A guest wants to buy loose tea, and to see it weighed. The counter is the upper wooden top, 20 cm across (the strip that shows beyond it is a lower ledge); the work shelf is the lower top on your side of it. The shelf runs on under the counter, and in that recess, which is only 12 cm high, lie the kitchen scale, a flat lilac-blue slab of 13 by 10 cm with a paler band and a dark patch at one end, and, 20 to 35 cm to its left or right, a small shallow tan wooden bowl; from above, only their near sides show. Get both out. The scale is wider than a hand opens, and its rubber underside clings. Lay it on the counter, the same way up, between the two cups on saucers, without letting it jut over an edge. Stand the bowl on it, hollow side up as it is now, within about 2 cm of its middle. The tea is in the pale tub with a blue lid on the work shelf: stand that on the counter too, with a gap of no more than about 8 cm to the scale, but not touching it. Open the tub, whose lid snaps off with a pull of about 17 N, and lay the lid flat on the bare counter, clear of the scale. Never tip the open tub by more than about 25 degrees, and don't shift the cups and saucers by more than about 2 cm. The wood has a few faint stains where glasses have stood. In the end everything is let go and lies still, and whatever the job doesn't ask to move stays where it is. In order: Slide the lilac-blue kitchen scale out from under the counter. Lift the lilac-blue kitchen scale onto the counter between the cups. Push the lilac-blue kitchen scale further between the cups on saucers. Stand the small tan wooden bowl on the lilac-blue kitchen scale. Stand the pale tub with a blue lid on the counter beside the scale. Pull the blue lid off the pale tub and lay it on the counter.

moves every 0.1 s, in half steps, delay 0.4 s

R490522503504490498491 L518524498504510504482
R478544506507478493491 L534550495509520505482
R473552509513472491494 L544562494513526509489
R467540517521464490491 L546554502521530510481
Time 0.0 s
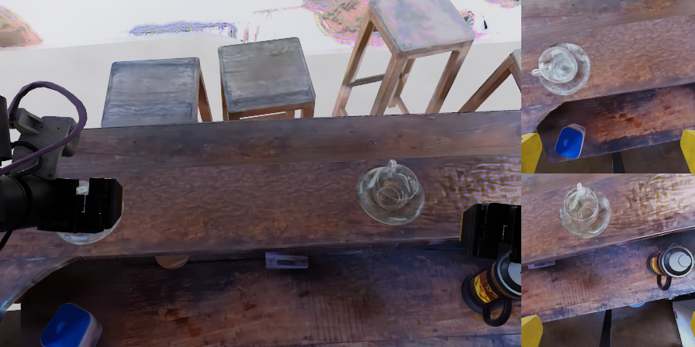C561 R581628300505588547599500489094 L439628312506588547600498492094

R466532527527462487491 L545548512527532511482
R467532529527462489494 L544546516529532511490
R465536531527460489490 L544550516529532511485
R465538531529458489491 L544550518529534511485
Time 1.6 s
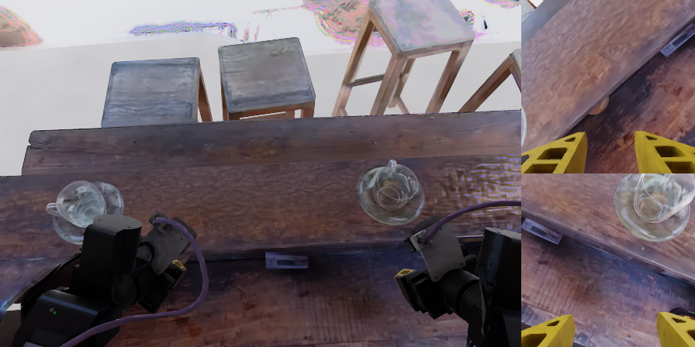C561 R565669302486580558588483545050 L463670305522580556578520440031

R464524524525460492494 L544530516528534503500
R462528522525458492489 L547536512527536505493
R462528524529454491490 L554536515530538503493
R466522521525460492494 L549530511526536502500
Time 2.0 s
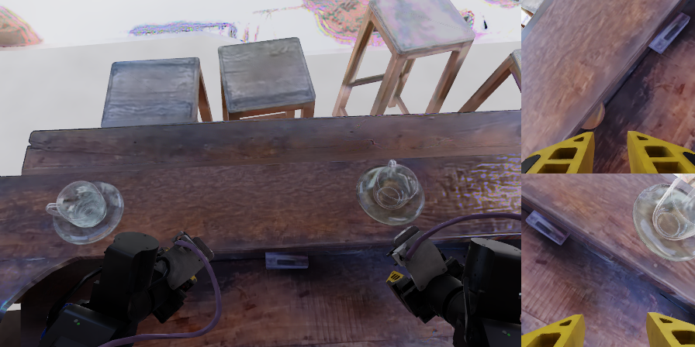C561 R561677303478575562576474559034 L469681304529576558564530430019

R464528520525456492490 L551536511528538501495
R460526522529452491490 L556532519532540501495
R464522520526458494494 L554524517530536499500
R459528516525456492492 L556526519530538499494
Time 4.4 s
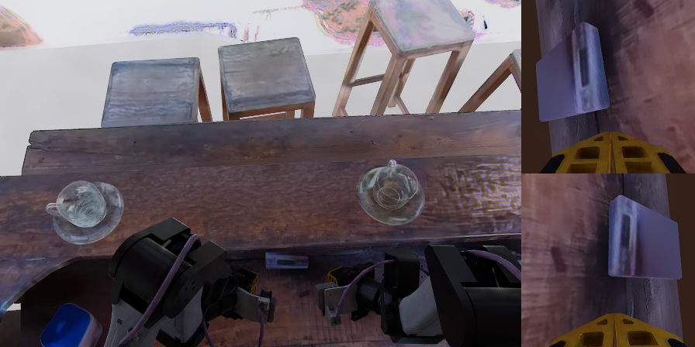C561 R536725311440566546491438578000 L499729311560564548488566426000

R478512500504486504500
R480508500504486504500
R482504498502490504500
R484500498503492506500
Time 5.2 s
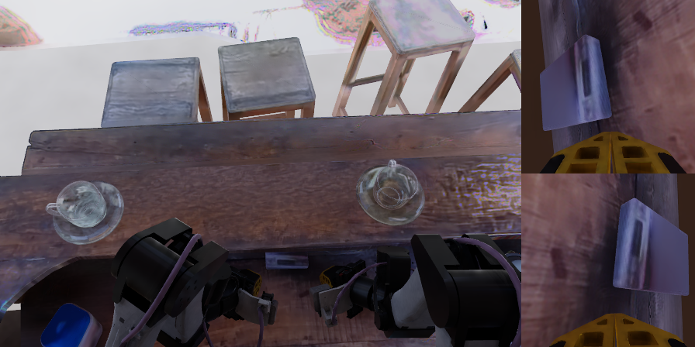C561 R534728313438565544484434574000 L500728310562562547487567427000

R492498497
R496500496
hold
hold
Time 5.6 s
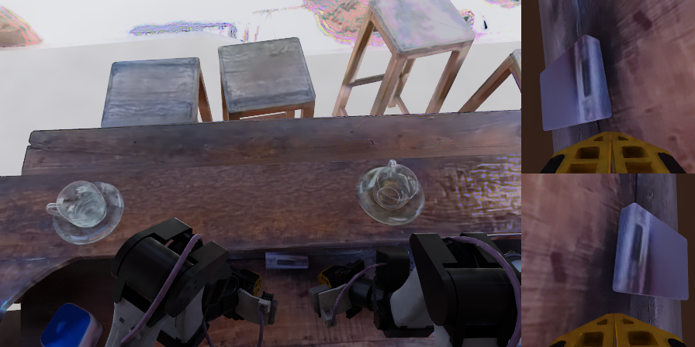C561 R533729312436564543483434573000 L500728310562562547487567427000

hold
hold
R500506520508506503500 L498510524508494497500
R500512542517508506500 L497518549518490496500
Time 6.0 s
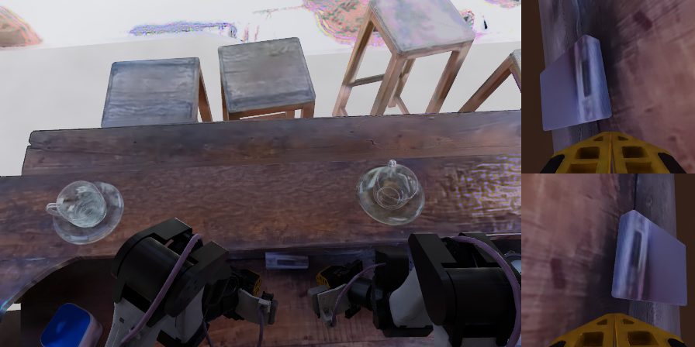C561 R532728312435563542483434573000 L500728310562562547487567427000

R500514558519512508500 L496522565520486494500
R500506566519512510500 L497510571521486492500
R500496564519512510500 L497496571521486490500
R500490546515510509500 L495490553517488492500
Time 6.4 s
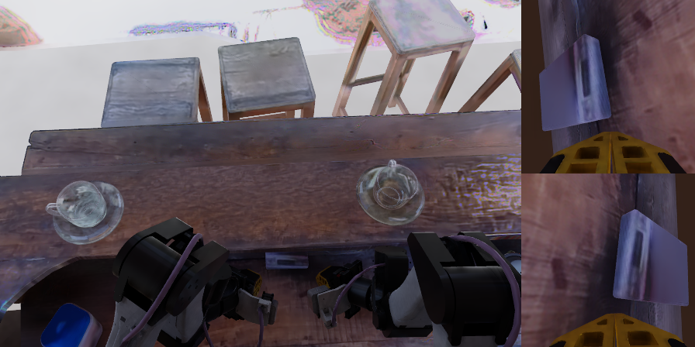C561 R532730313435562543484433572000 L501731311562562548488568428000

R499494534509510507500 L494494541510490495500
R501498530505508506500 L493496533506490495500
R501500532503508506500 L493500535504490496500
R501502528500508504500 L491504531502490496500
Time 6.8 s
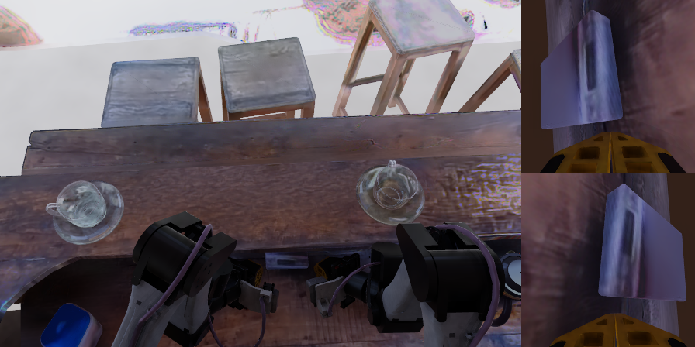C561 R532733320435557549488428568000 L501734319562557554493573432000

R500504522500508504500 L489506527500490496500
R500506520498508504500 L489508527498490496500
R502508520498508504500 L490508525498492496500
R502504518500508502500 L492508519498492498500
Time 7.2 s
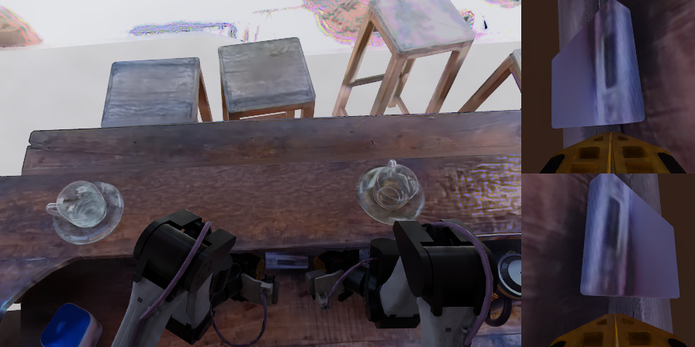C561 R532734325435555552492426567000 L501734323562554558496575434000

R503500512500506502500 L491508511496494498500
R503498508 L490508505496496498500
R503498508 L490508505
R503498508 L492506505
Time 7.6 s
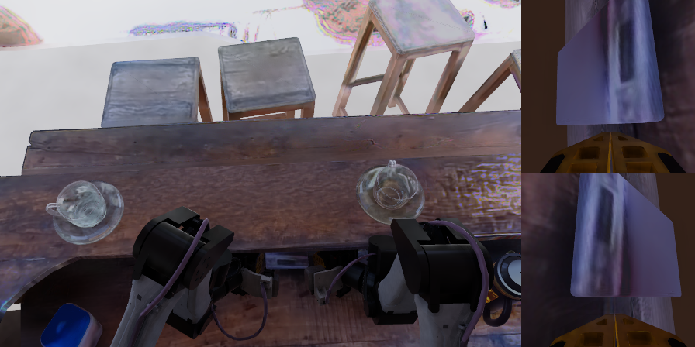C561 R532735327434554552494427568000 L501734327561552560499576435000

R503498508 L494506505
R503498506 L496504502
R503498506 L496502502
R503498506
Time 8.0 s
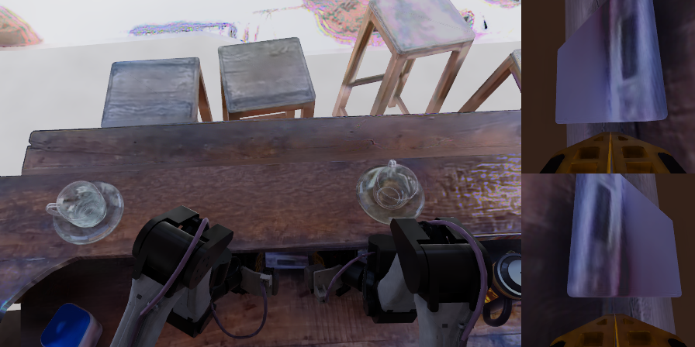C561 R532736327434554553494427568000 L501734327561553560500575434000

hold
hold
hold
hold
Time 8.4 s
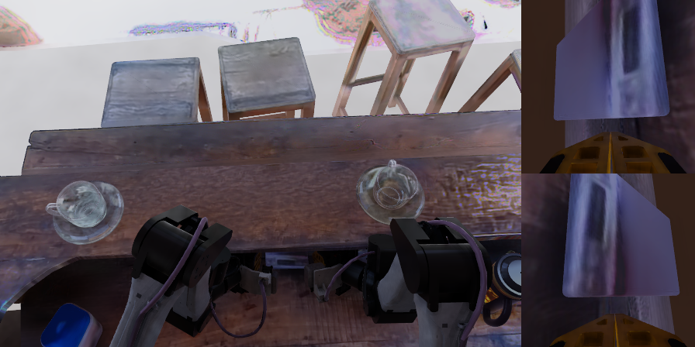C561 R532735328435554554496427568000 L500735328560553560501575433000

R492502499 L508502501
R484504500 L512502503
R477504494 L518504502
R477506492498498502500 L520504498498502500500
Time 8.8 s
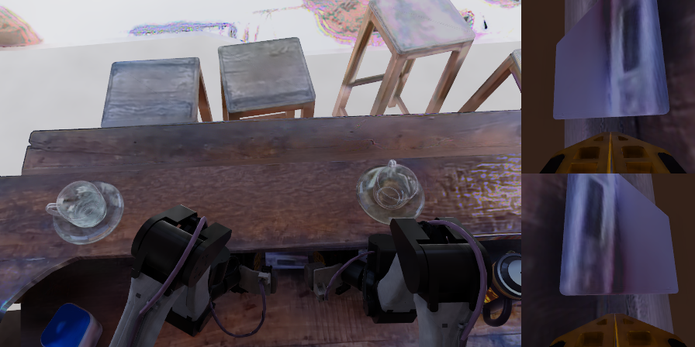C561 R532735328435554554496427568000 L500735328560553560501574433000

R479504488496496502500 L521506492498506500500
R478506482494492505500 L521506488498506500500
R478504482494492505500 L519504488498506500500
R478504482494492505500 L519504490498506500500
R478502482496490504500 L523498490500508498500
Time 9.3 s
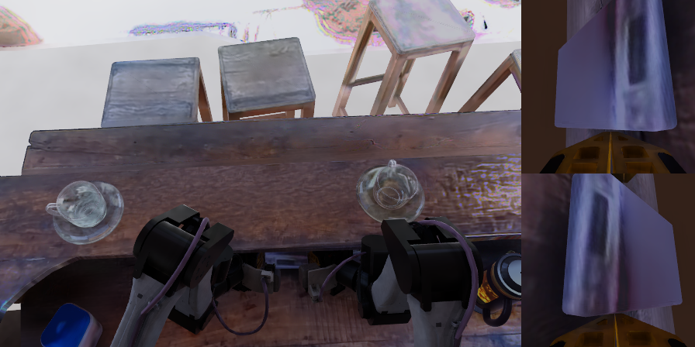C561 R529736328435554554496427568000 L502735329561552559501575433000

R476498480497490506500 L525492492502508496500
R469494475495484509500 L533486487501514492500
R465492465495480513500 L540478482503518488500
R459490450490474517500 L551470469502526482500
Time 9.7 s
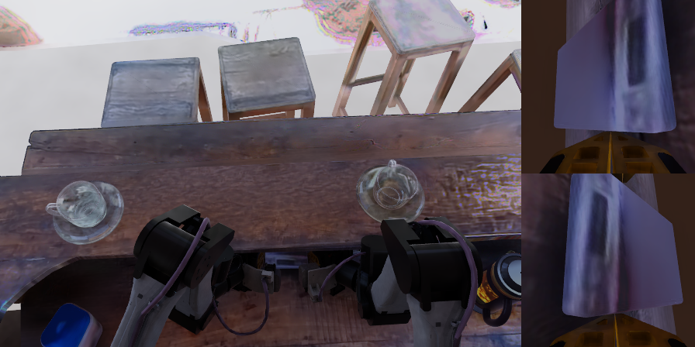C561 R529736328435554554496427568000 L502735328561552559501574433000

R453488432486466523500 L560460458502534474500
R455488404476468522500 L562460430494532474500
R458488377468468523500 L563460406487532473500
R461484365464470522500 L564460389482530476500
R464484359460472520500 L566460387478528476500
R465480365462474520500 L566456389476526476500
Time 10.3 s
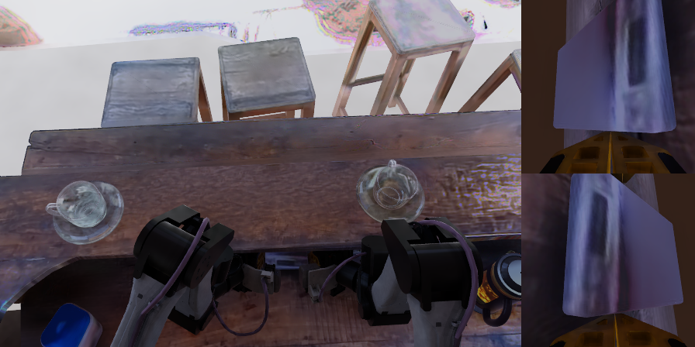C561 R529736326434554552497428569000 L502735327563552558502573431000

R467480365462476520500 L566454391476524476500
R470482374463478518500 L559458402478522478500
R475482388467480515500 L554462414482518480500
R480482414475484514500 L540470432485512485500
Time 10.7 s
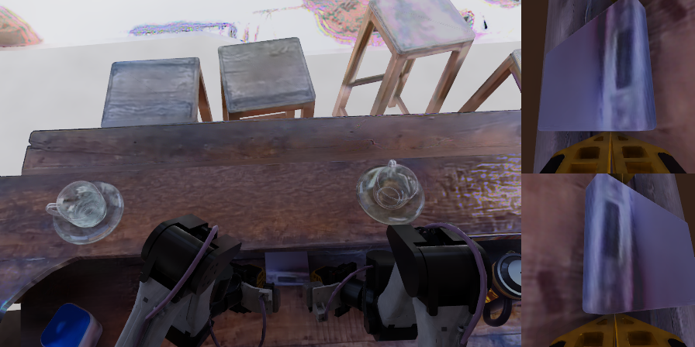C561 R530736312433560543497439579000 L503735312565558549503563422000

R485482431481488512500 L529478443487508489500
R483482447487488511500 L528478461491510489500
R482484458489488511500 L528476479497510488500
R490486481497492506500 L513484489497506494500
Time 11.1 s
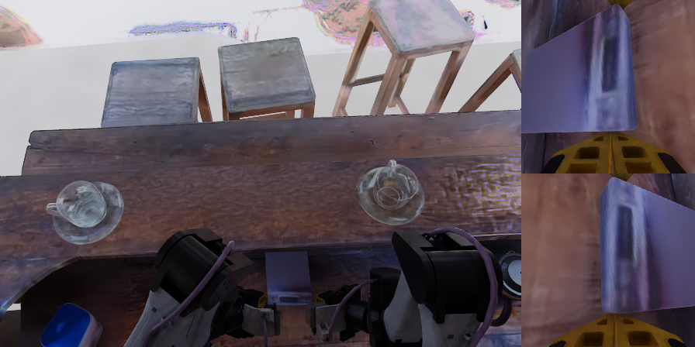C561 R531737299433566534496451587000 L504735299566563541504551414000

R500486498502496502500 L501492492498502500500
R508488503 L493496491498502502500
R516488504502498500500 L483498492498500504500
R519490510504498500500 L480496502496500502500
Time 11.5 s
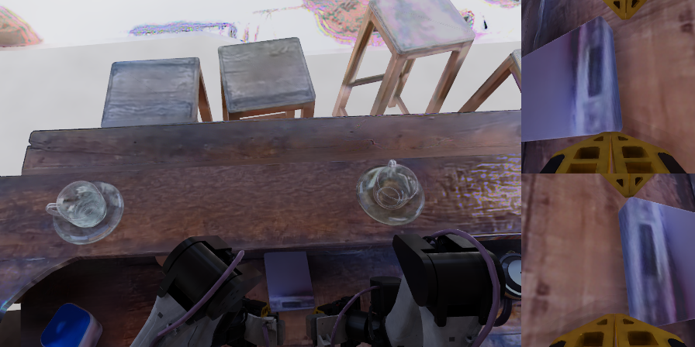C561 R530737294431566529495456590000 L505735296567564538504548412000

R518490518 L479496512496502498500
R511490533508498501500 L485494530493502495500
R504490544510498503500 L494490539491506491500
R501488528508496503500 L505488528495510492500
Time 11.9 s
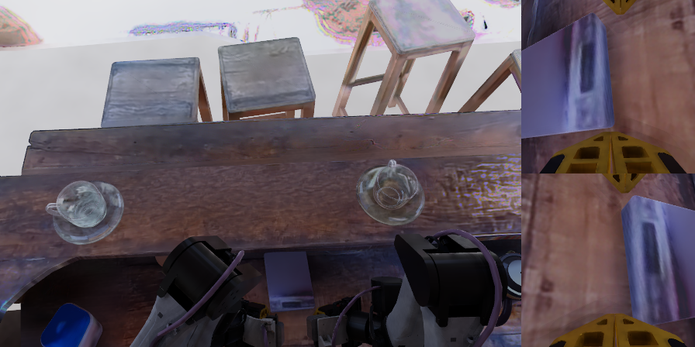C561 R531737294431567529495456590000 L504736294567565536503546411000

R500492524504498504500 L508486525495512492500
R502494518502498504500 L506490518493512493500
R502496522502498504500 L504494516491512493500
R501498512 L503490514495510494500
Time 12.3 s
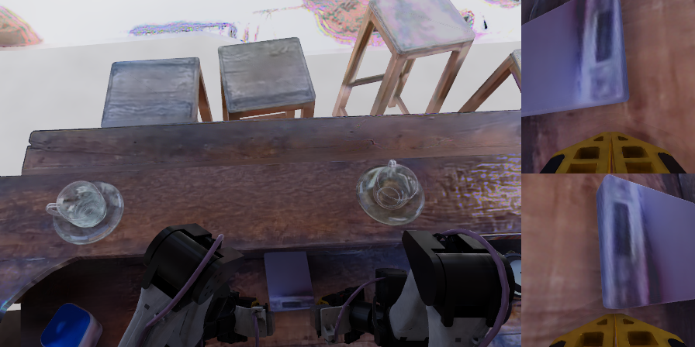C561 R532737301432565533495451587000 L500737301567565534508540409000

R500500504498498504500 L505488512498510496500
R502502500 L507486507498510496500
R500504502498498504500 L507486513497508494500
R500502504 L506486518499506494500
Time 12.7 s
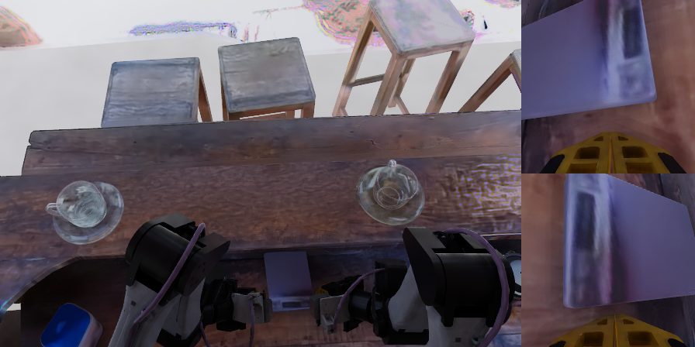C561 R532736307432564536495447585000 L500737304570565530508534406000

R500502504 L504486518499506494500
R501500506498498504500 L504486516499508494500
L505484512502508496500
R501502492496498504500 L507484507504508498500
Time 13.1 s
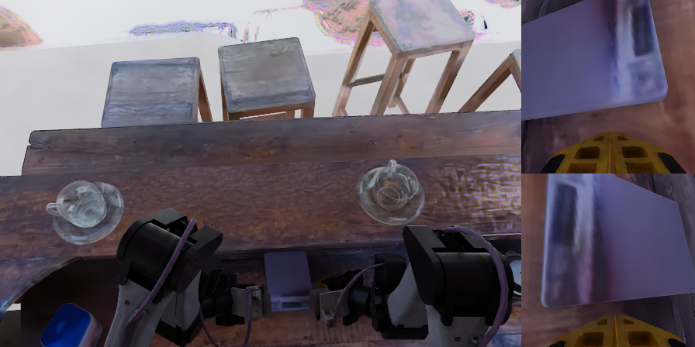C561 R532736309432563537495446584000 L500738305572565526507530405000

R501502486494498505500 L508484503504506500500
R501502486494498505500 L506484503506506499500
R501500488496498504500 L507484505506506499500
R501500488496498504500 L507484505506506497500
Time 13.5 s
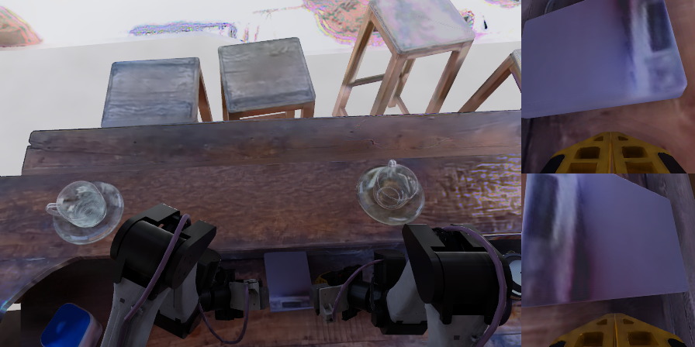C561 R532736312432563538495444583000 L499738307573564524507528404000

R501500488496498504500 L507484505506504497500
R499500488496498504500 L504490504
R499502488 L502496502
R499502492
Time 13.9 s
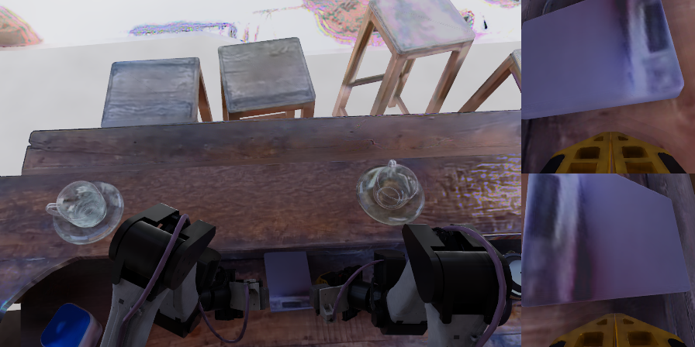C561 R533736311432562538496445583000 L500737307573564523506528404000

hold
hold
hold
hold
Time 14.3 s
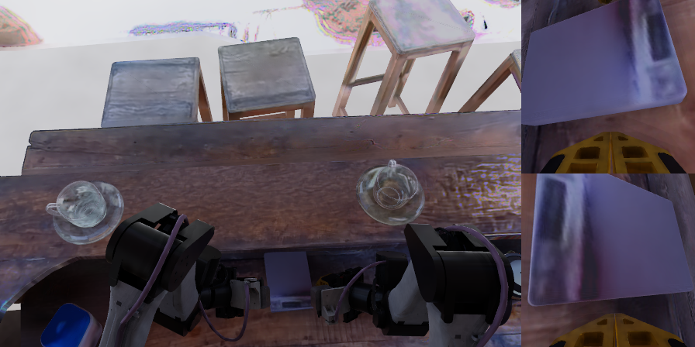C561 R533736310430562537497446584000 L500736307574563523505530405000

R499500512503500494500 L503502506500496500500
R498502524509500489500 L505504514500492500500
R497504534513502485500 L506506522500490500500
R498504544516504482500 L505508528500486500500
R495508537515502485500 L504514520500488502500
R497510528511504489500 L501522510498488504500
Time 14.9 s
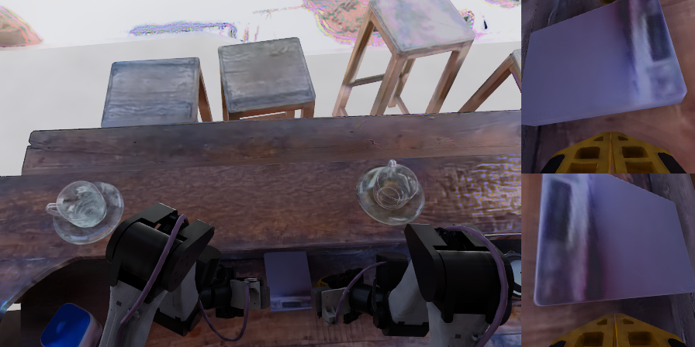C561 R533736310430562536496446584000 L500736307574563524505530405000

R498512520509504491500 L500528502496492504500
R498510518507504493500 L500532500496492504500
R491510513503504494500 L504526502496492504500
R487510509501504494500 L510520503496492504500
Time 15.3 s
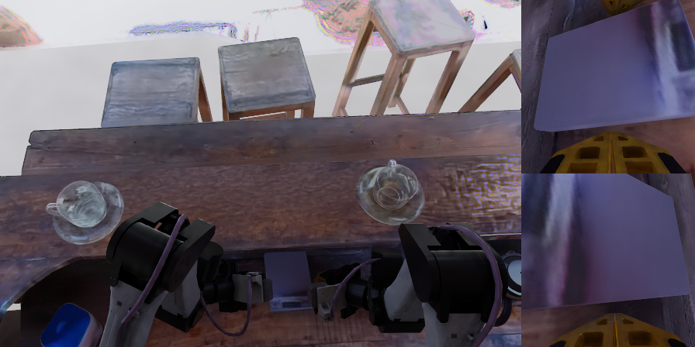C561 R532737313433564539493443582000 L502735311574561527508532406000

R480508500498500496500 L514508503498496502500
R477506490494498501500 L516500504500498498500
R473498489494494503500 L521488508506502495500
R467490487497492506500 L529478511509504491500
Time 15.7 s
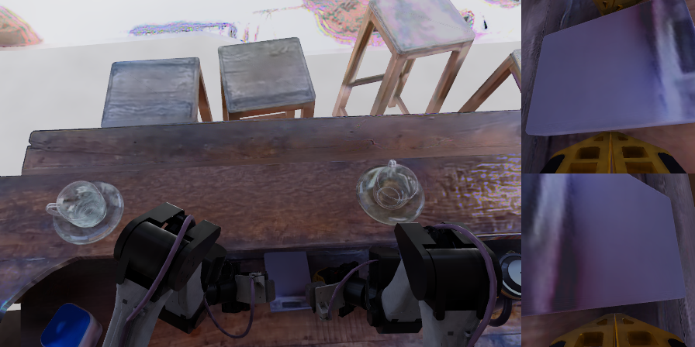C561 R531737314433562541492440579000 L504736311574562527508531405000

R465480489501490508500 L535466513513506489500
R461470490503488510500 L540454516517506484500
R463456467503488510500 L542438494517506484500
R465440447503488512500 L544424472516506482500
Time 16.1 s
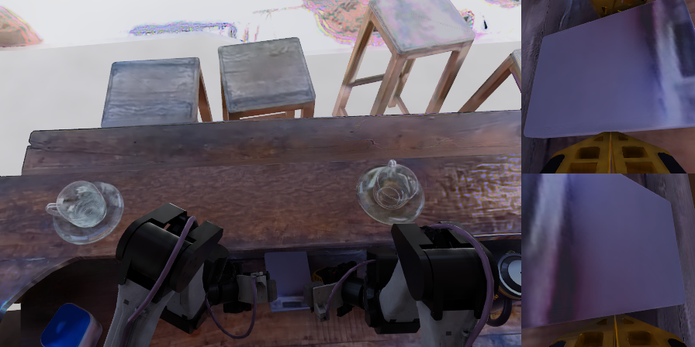C561 R530737314433562541492440579000 L504737311574562527509531405000

R466426435505488512500 L544410456516506482500
R466418443509488513500 L547404461520504480500
R464406459513488513500 L542390478522502478500
R461394468517488514500 L539380486524500478500
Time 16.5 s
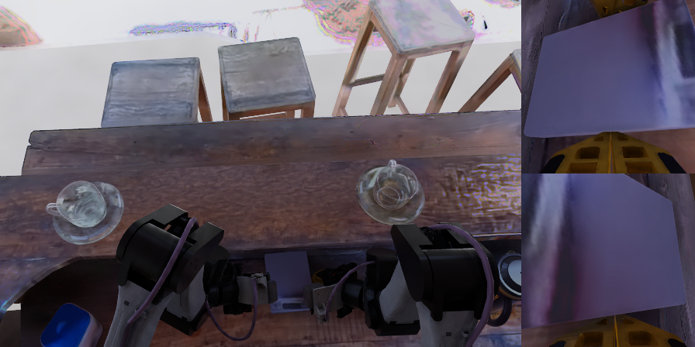C561 R531736310434564539492442581000 L504735306573563526508529405000

R453376486517488514500 L529362505522502478500
R445366497513488515500 L522354516520502480500
R440362500507488515500 L514352519514506483500
R437366490502488516500 L509360513511508485500
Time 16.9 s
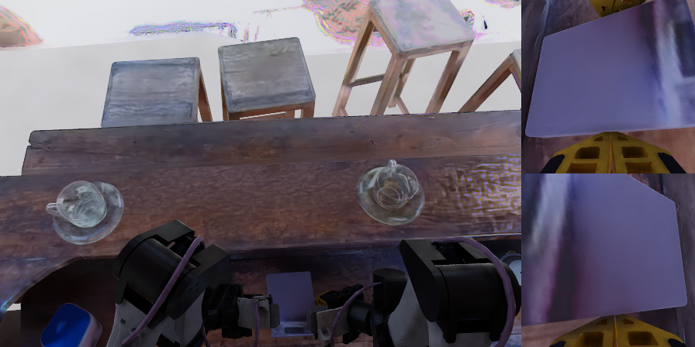C561 R531728298435565539492443582000 L504726295573563525507529405000

R433376476494486517500 L504374500505512487500
R431382472489484515500 L501382490499516490500
R425400495489484515500 L497402510497518492500
R422412522493486515500 L495416535499518492500
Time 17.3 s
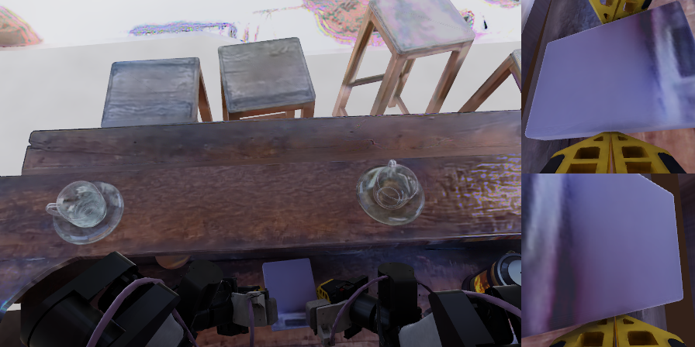C561 R529708302436561548493434575000 L502706298574558533513537408000

R428434527495486515500 L501438536499520492500
R427450539497486514500 L502456544501522490500
R425460553501486514500 L503468552503522488500
R427462559505488516500 L507474556505522485500
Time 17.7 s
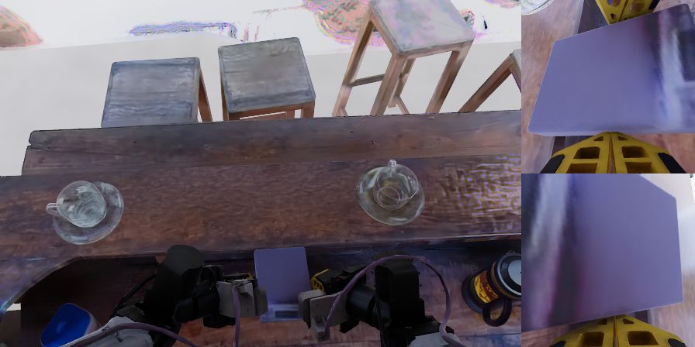C561 R524696303436562546493436576000 L498693300574559533513536408000

R424454571511490515500 L506474562507522485500
R423448580516490517500 L506472566509522485500
R423442580518490516500 L506474560507520485500
R420440586520490516500 L504478558505522485500
